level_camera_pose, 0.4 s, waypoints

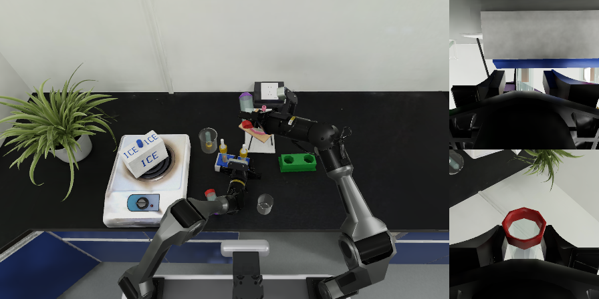R 55 569 508, -77 31 55, -56 -74 -37, 38. L 60 929 593, 21 23 95, -98 -1 22, 49. Camera 998, -1 82 57, 100 2 0
R514642377423531555444426463038 L515732398521523595402499522049

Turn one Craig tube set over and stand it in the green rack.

R514642377423531555444426463000 L515732398520523595402499521006
